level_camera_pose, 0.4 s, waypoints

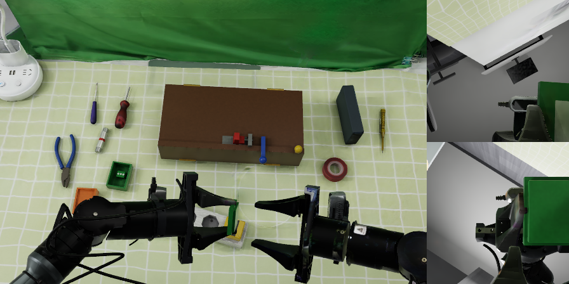R 76 702 183, -91 31 28, -8 54 -84, 55. L 25 737 207, 93 34 14, 7 -53 85, 42. Camera 1027, 0 91 42, 100 0 0
R519676296409531528492554416055 L506684302593534514507447585042

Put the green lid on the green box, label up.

R532683297423544546508579439056 L492698312579561507542438566035
